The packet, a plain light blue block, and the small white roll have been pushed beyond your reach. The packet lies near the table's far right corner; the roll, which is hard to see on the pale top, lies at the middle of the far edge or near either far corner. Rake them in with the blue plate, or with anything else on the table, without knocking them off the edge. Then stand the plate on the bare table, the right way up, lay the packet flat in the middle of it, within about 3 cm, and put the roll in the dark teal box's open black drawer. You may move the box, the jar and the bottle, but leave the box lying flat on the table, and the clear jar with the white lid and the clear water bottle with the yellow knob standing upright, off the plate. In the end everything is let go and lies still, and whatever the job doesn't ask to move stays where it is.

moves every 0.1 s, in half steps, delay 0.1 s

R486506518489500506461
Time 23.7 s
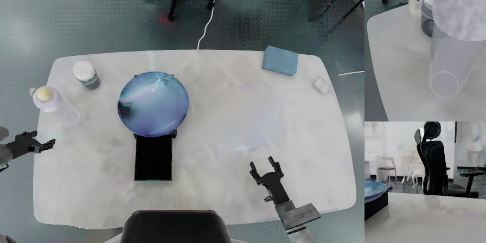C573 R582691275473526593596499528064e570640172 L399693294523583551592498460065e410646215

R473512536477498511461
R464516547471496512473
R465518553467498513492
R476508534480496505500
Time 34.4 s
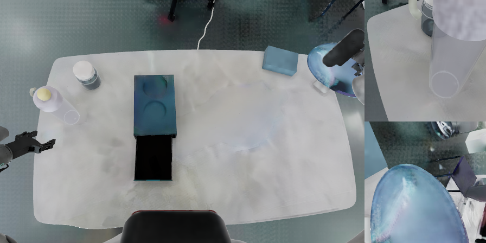C573 R652639350555557560539418542007e612586248 L399693294523583551592498460065e410646215

R534512515509492491494e511534488
R524510513509494493494
R518508516509494493494
R518508514507494495494
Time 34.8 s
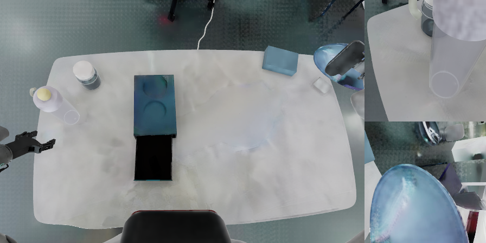C573 R659643353555549567532413538007e614592246 L399693294523583551592498460065e410646215

R516506510505496495494
R513502508505496495494
R509502509506496497494
R509500509506498497494
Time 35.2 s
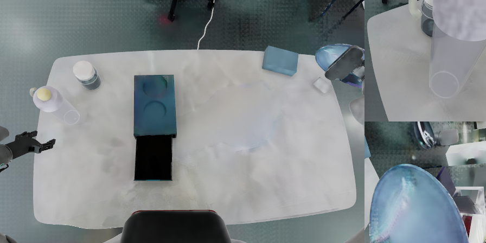C573 R662646354554546570528411536007e614596245 L399693294523583551592498460065e410646215

R509500509506498497494
R509500509506498497494
R507498507
R503494506
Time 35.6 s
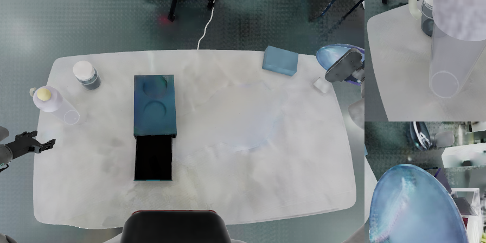C573 R663647355555543572526410534007e614598245 L399693294523583551592498460065e410646215

R501492506
R499490506
R499490504
R499490504
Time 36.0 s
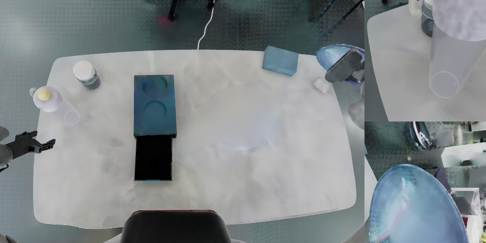C573 R664647355555543572526410534007e614599245 L399693294523583551592498460065e410646215

R502494502
R502496502
hold
hold
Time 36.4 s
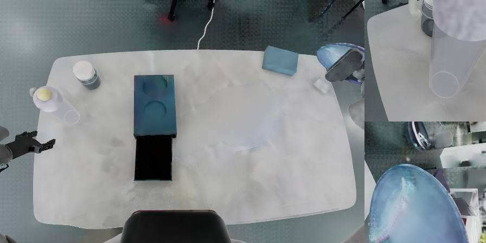C573 R664646356555542572526409534007e614599245 L399693294523583551592498460065e410646215

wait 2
R496526501
R490552503
R476554485496502503494
R465536466495504505494
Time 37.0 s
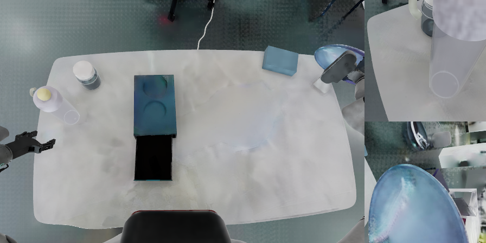C573 R662651356555542572526409533007e614602245 L399693294523583551592498460065e410646215

R466510456494506503494
R473500449492506503494
R471492448487510508494
R462490445482516513494
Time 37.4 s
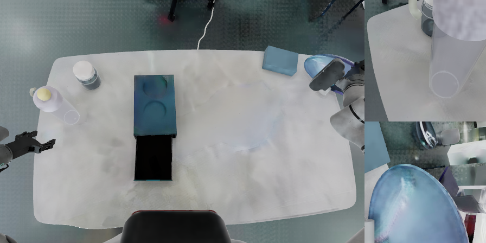C573 R654654348555548568531412536007e616600242 L399693294523583551592498460065e410646215

R454488448482518515494
R449490451484516514494
R469494468491508507494
R469496468493510507494
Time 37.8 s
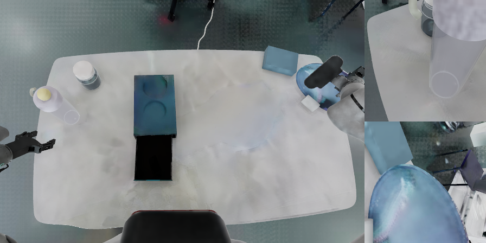C573 R645652338557560556544420542007e616593243 L399693294523583551592498460065e410646215

R459500455489516510494
R467500468491508507494
R466498470493508507494e495504509
R459500455491514509494e492506513
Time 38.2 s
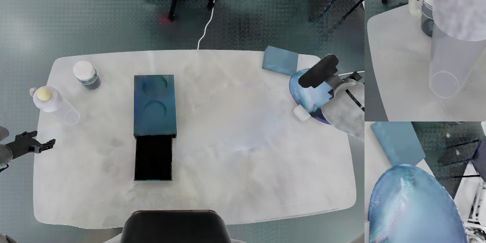C573 R638651331557566548551425542007e615591245 L399693294523583551592498460065e410646215

R463510467493510507494
R464508473495506505494
R461504465495510505494
R459506469495508505494
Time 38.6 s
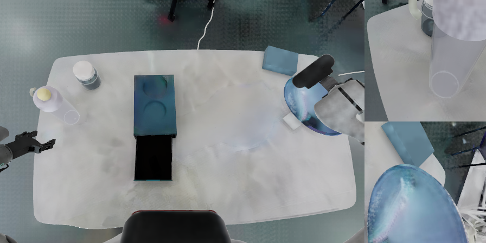C573 R631652324558571541558429540007e613592247 L399693294523583551592498460065e410646215

R466504476496506503494
R475504477496506503494
R475506479496506503494
R495494495
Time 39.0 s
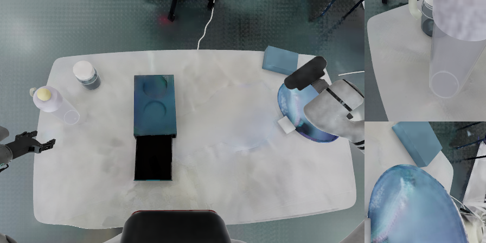C573 R625652320558572537562431538007e612592250 L399693294523583551592498460065e410646215

R513482508
R526460511
R524448511
R515442508
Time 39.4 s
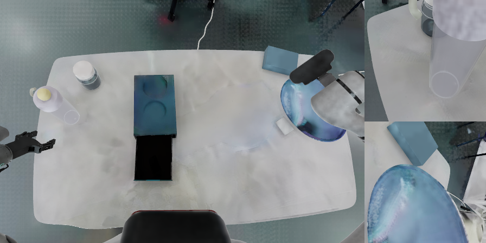C573 R627646321558573536562432538007e611589250 L399693294523583551592498460065e410646215

R508440503
R504464499
R504490497
R501506494
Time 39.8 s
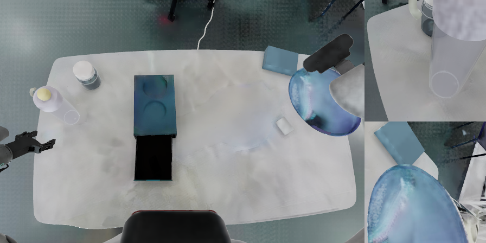C573 R629637323558573537562431538007e611584250 L399693294523583551592498460065e410646215

R501504494
R501504496
R501504496
R501504496
R500504498
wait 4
R500500530501490496494
R498500561505480491494
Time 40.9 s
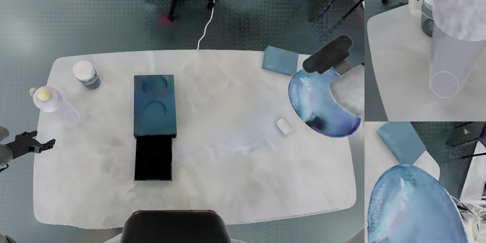C573 R629637323558573536561431539007e611584250 L399693294523583551592498460065e410646215

R495496549507486495494
R495496549507486495494
R497498563509482491494
R492496574511478490494
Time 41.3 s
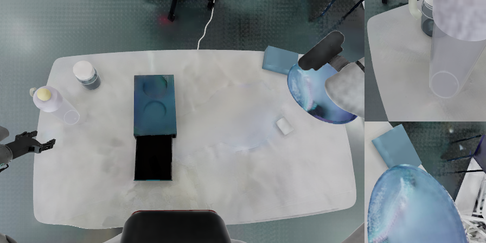C573 R629637333557568546553427543007e610586252 L399693294523583551592498460065e410646215

R490498574511478490494
R494496575511478490494
R494498572511478492494
R492498572511478492494
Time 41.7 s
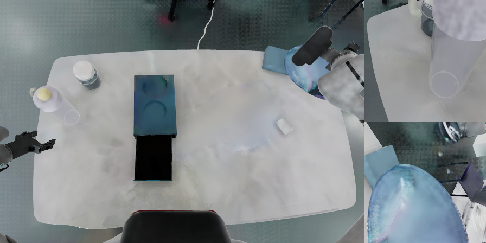C573 R628637348553561559541421545007e609589254 L399693294523583551592498460065e410646215

R492500574511478492494
R489500570511480494494
R488502570513478494494
R488504572513476492494
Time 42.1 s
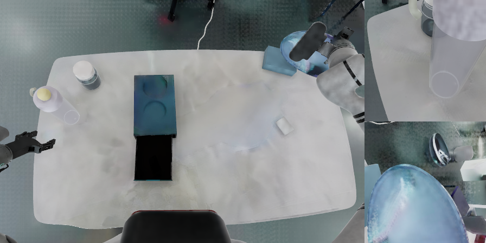C573 R626637363546553571530415544007e607593255 L399693294523583551592498460065e410646215

R487504564511478494494
R486510558512478496494e489536508
R484514557514478496494e487540508
R484518549512482498494
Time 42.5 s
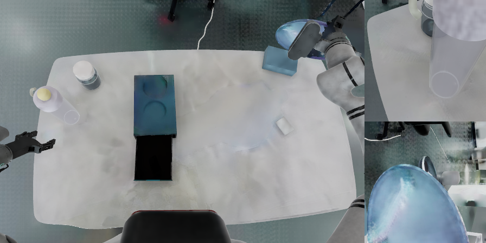C573 R625639376536545582518411541007e605599257 L399693294523583551592498460065e410646215

R487512534508486497494
R485510524506490499494
R483512521506490499494
R484514516506490499494
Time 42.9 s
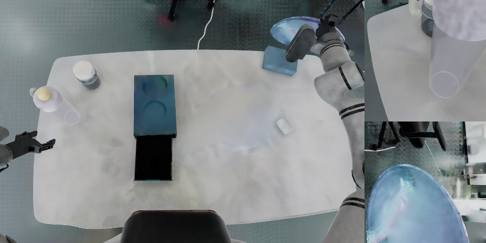C573 R623643381530541586514409538007e603603258 L399693294523583551592498460065e410646215

R488512514506492499494
R493510509504494499494
R491508509504494499494
R491506509504494501494
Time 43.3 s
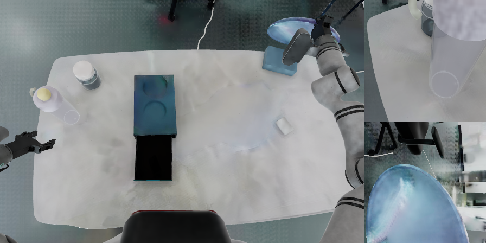C573 R622645384527538589511407536007e602606258 L399693294523583551592498460065e410646215

R491508509504494501494
R493506509504494499494
R493504505
R494498503
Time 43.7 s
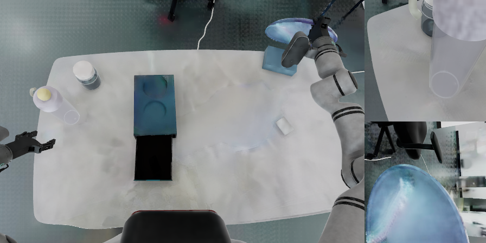C573 R621647385524536590509407535007e601608258 L399693294523583551592498460065e410646215

R494494503
R495494505
R495494505
R494494503
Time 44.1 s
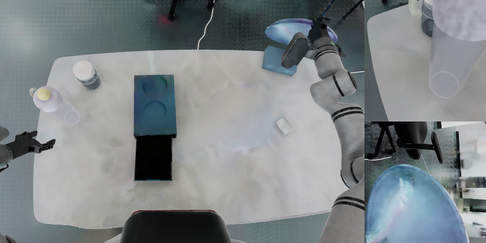C573 R621648385524536590509407535007e601608258 L399693294523583551592498460065e410646215

R492494503
R498496502
hold
hold
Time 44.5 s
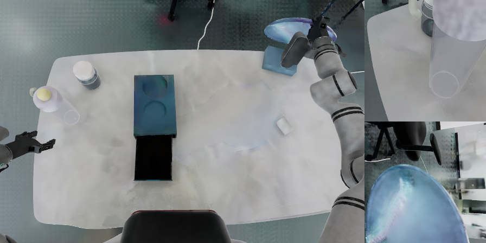C573 R621647385523536590509407535007e601608259 L399693294523583551592498460065e410646215

hold
hold
R498526502
R501554504
R491552481496504501494
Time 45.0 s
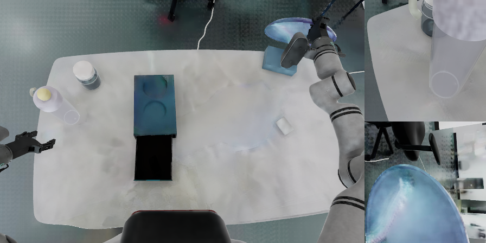C573 R621650386523535591509406534007e601610258 L399693294523583551592498460065e410646215

R480526458494508503494
R482506446494512501494
R494508438492516499494
R489506435490524501494
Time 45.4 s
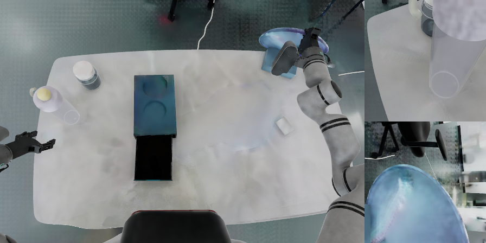C573 R617653378528538588513408536007e602616254 L399693294523583551592498460065e410646215

R479500432488530504494
R482500456492518501494
R478498459492518503494
R474494445490526503494
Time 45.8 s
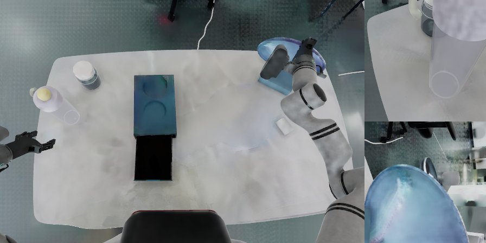C573 R613654367540545580521411540007e601618253 L399693294523583551592498460065e410646215

R467494450492522503494e482480529
R463496453493522505494e482472533
R468492444490524503494
R467490450492522503494
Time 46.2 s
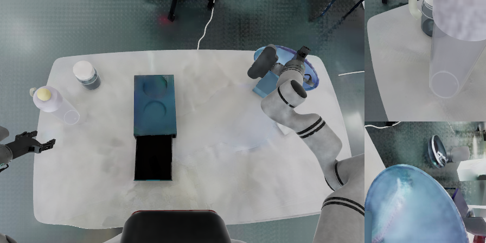C573 R606653356551551569531414540007e597615259 L399693294523583551592498460065e410646215

R457498451493520505494
R454498448493522507494e461474536
R455500452495520505494e466468533
R458494455494518503494
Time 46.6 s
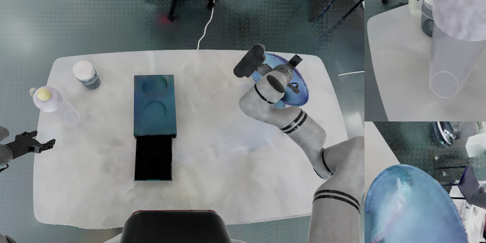C573 R596652345559557557542418539007e588612266 L399693294523583551592498460065e410646215

R457494451494522503494
R453500454493520505494
R449502455495520505494e447478525
R447500451495522505494e443474524
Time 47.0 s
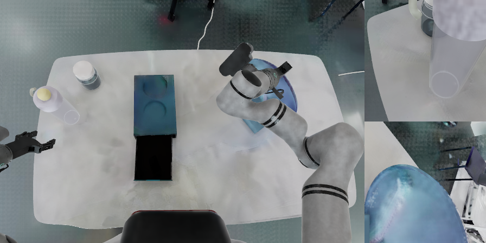C573 R589652337564561547550421535007e579610271 L399693294523583551592498460065e410646215

R452498458494518503494
R450498460497520505494
R445502455495524505494
R446502461494520503494
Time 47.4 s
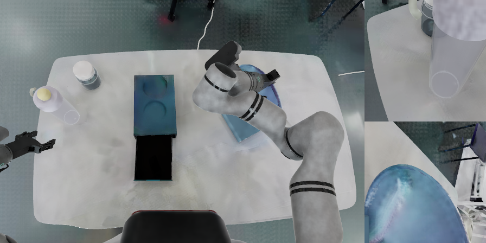C573 R578651329568565535558424528007e567606275 L399693294523583551592498460065e410646215

R446502463496520503494e434478507
R446500461496524503494e430472504
R453496470496518501494
R464498477498514500494
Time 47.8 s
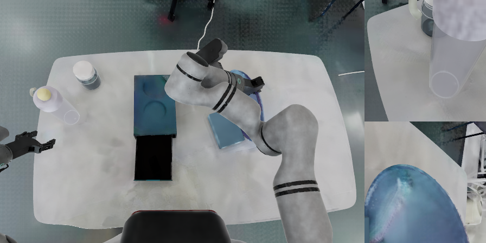C573 R567652322570567523564426520007e554603276 L399693294523583551592498460065e410646215

R473500480498512500494
R473500481498512500494
R473500483498512500494
R473500483498512498494
